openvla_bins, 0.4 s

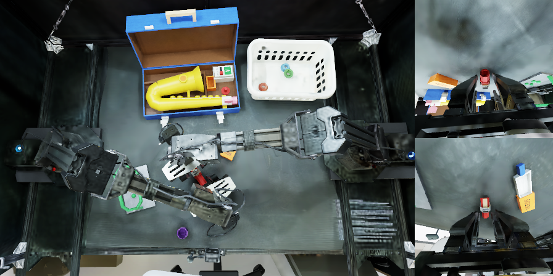R -39 103 806, 12 35 93, 82 -56 11, 43. L -17 143 828, -25 -17 95, -81 57 -11, 36. Camera 860, -2 -22 -98

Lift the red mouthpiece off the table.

128 128 128 128 128 128 178 128 128 127 128 129 128 0
